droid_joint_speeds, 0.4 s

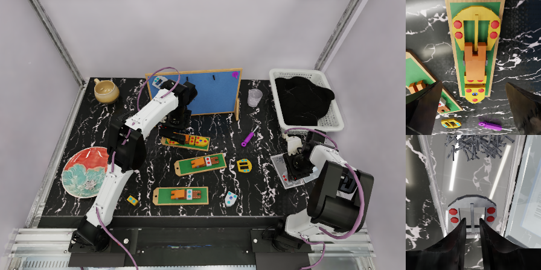R joints -22 88 45 -36 -8 -36, 234 -394 20, 24 6 -97, 26 -97 0, 15. L joints -31 144 137 -86 -6 -112, 405 40 68, 2 12 -99, 99 -16 0, 84. Camera -124 -21 889, 54 -2 -84, 0 -100 2

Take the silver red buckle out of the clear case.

[-0.01, 0.00, 0.00, -0.01, 0.00, 0.00, 0.83, 0.00, 0.00, 0.00, 0.00, 0.00, 0.00, 0.00]
